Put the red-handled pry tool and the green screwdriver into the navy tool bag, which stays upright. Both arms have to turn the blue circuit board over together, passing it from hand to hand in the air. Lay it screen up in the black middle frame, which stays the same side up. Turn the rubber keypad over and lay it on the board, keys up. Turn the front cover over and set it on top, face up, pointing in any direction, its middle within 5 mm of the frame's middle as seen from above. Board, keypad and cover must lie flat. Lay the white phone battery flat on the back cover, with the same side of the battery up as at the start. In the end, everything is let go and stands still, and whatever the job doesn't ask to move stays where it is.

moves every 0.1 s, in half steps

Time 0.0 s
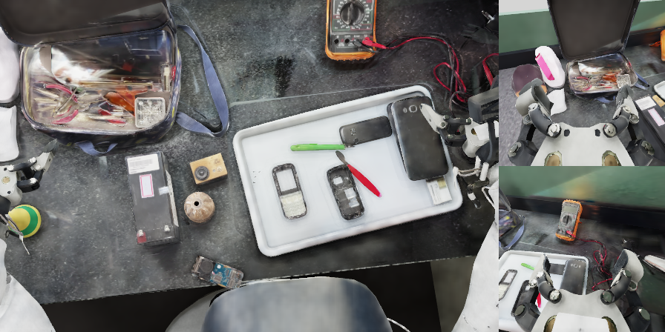C579 R582745329466528590594501535121e587770210 L408739310513528595599500487120e436766196

R494502500499488490494 L524502501498510502494
R488504497495476480494 L548502501494518504494
R490504497495472474488 L560502501492522506488
R490502499495470474488 L562498503494524506488
R490504499495472474488 L562498503494524506488
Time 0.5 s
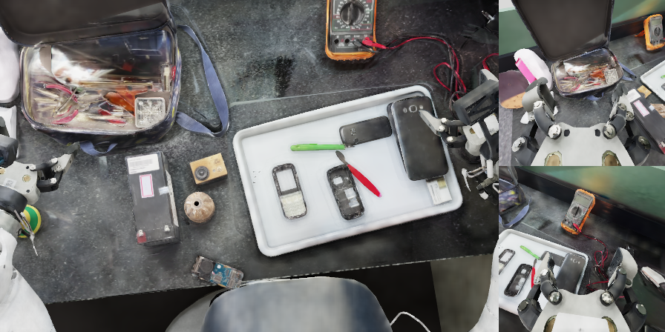C579 R579746328453539579582487555105e599765214 L420740310527534590596501471105e432765197

R490502499495472474488 L560500503494522506488e454488498
R488504499495470474488e583450520 L560500503494524506488e446484495
R490504499495472474488e589438519 L560506501492524508488
R492508498494472472488 L558506501492522506488
R490508497494470472488 L560500503494522506488e451480509
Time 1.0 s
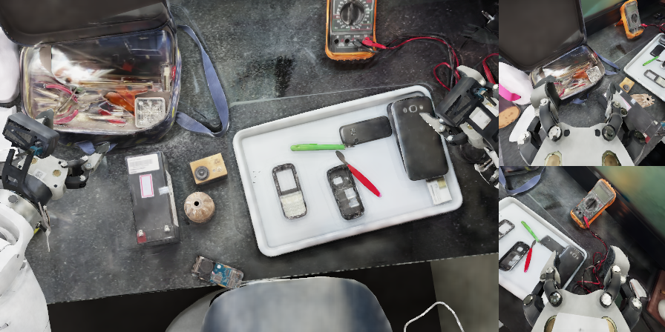C579 R576748327445554564560473575084e616753220 L435741310543540581588503452084e422762198

R490502499495470474488 L560502503494524506488e441474509
R490502499495472474488e567420530 L560506501494524506488
R490502499495472474488e565410528 L558506501492522506488
R492506496494470472488 L560504501492522506488e453472525
R492504498493472474488 L560502503494524506488e447466525
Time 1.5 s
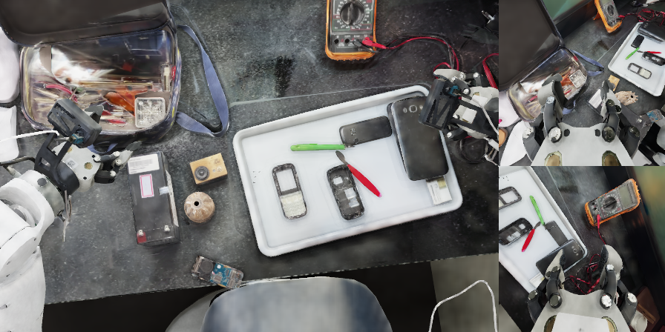C579 R572749326444569545531467589063e629735228 L450742310556547568576503435063e411757203

R492502502495472474488 L556508499494524508488
R490500501497472474488e528414540 L558506501494524506488
R490498501497472474488e540358532 L560506501494522506488e470470538
R502502500496472470488 L558506501494522506488e464464540
R500504498498474468492e514346533 L556510499492524506488
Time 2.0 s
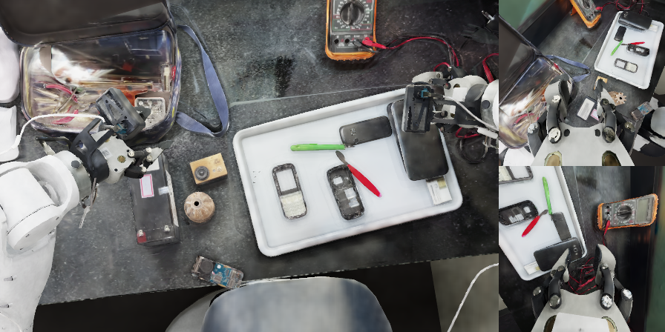C579 R567750326449580531504466594042e633715237 L465744310566554552561501421042e404750212

R510500499497478476500e507344524 L534504500496514504488
R516500499496472472500e488302529 L536502502496514504490e484476529
R524502497494468464500e464264536 L548506501494518506494e484470539
R534502498492462456500e438246543 L554510501493518514500
R552500499493460448500e414232543 L556510499495514518500
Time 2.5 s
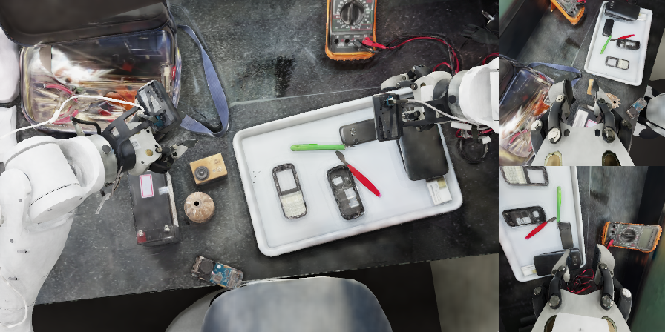C579 R555752324449584519482469593040e629696246 L476746309568561540550501413031e403744222

R578496502495460440500e392230538 L560506499497514518500e503466560
R602488507498462432500e374242529 L560508499495514518500e499458562
R614482512500464430500e363272521 L556510501495514522500
R605474518502466434500e361316515 L558510499495514522500
R573472516501468446500e377378513 L560508499495514520500e525462565
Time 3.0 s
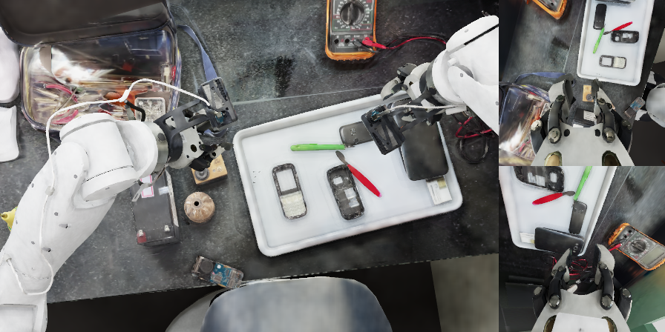C579 R562753324480598504445485582040e608662256 L490750309561574529539504408031e407738237

R524486509500472464500 L560510501495514520500e521452563
R494502500496472472500 L556512503497514520500
R488506497493470474500e421476522 L558514499495514520500
R505508480497466484500 L556516501495512520500e541458556
R528512463500466494500 L556518501495512520500e539448554
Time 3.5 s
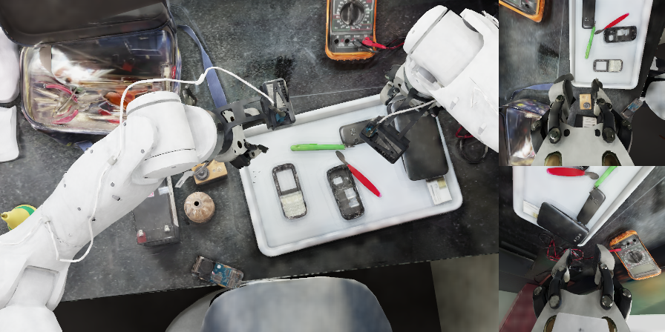C579 R564753322501600500423500563040e593653258 L504754309550585518527505404031e416729251

R537512452500466500500 L550522503495512522500
R533510450500464502500e504468462 L552524503495514522500
R533510450498464502500e498466464 L550528503495514520500
R541508450498466496500 L548530505495512520500e556450539
R537508452500466498500 L544536504495512520500e554442537
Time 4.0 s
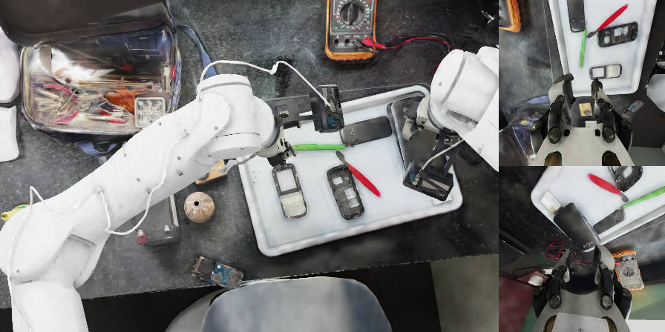C579 R573756310501600500406501535040e597648250 L517761309536593508515503401031e431720261

R533510450500464500500 L538538510497512524500
R533512450500466502500 L536542508495514522500
R533514450498466502500 L536544506495514520500
R533520454498466500500 L532548506495510518500e567464514
R530524456500464500500 L532548506495508518500e570462510
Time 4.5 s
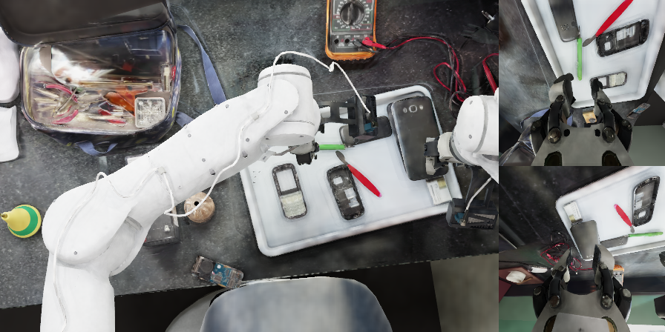C579 R581760299501600500400501503040e603646242 L526772310521598501504500400031e447713266

R526532457500464500500 L523546513499504512500
R524536461500466500500 L530546510
R513524477498480500500 L516530505
R507526484498484502500 L506514498e510478505
R507532490500480502500 Le500468506
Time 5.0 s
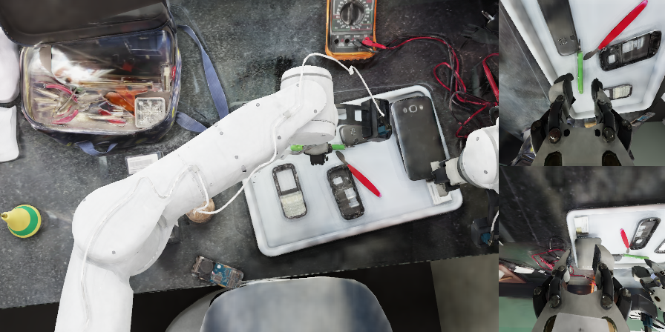C579 R586767293500600501402501478040e606647241 L531779311519598499502499400031e456710266

R507536486498480500500 L492498508
R503522490498490500500 L494498506
R500518492 L498500504
R502520494 Le500478504
R502520494 Le502474504
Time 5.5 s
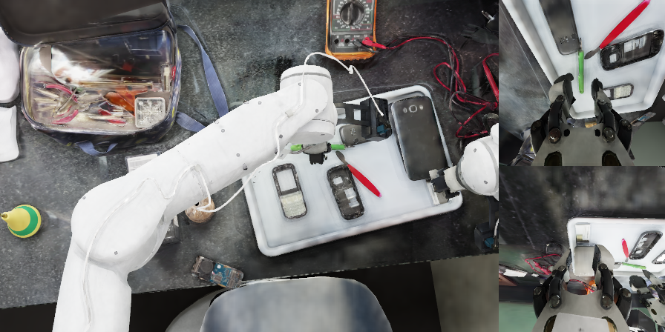C579 R587773291500600500404500472040e607649243 L531779311518598500503499400031e456707267

R502518494 L494498506
R500516496
R500516496
R500516494
R500510496 Le502478502
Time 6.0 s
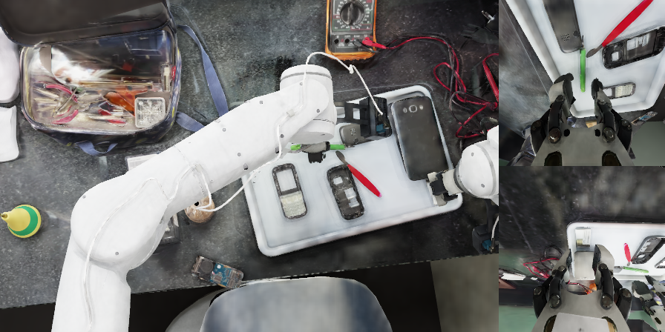C579 R587776291500600500404500472040e607651245 L530779311518598500503499400031e456705267

R500506496 Le502480502
L496498504
hold
L504500496
L502500496
